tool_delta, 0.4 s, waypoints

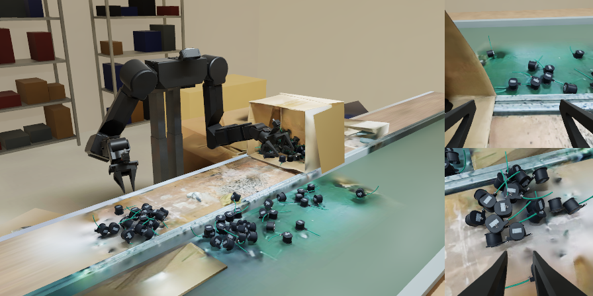R -332 599 1215, 30 73 -61, -90 2 -43, 30. L 268 578 1537, 63 36 -69, -74 2 -67, 99. Camera 700, 0 34 94, 100 0 0

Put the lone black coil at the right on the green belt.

R462526486503497495535 L500500500
